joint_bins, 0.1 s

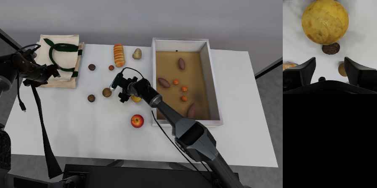R joints 38 161 -140 11 47 -30, 440 156 53, 28 41 -87, -90 42 -9, 60. L joints 19 112 -87 3 51 -17, 424 469 188, 28 11 -95, -58 81 -8, 56. Camera 160 47 758, 35 2 -94, 6 -100 0

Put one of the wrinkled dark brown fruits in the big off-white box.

128 128 128 128 127 128 157 128 128 128 128 128 128 146
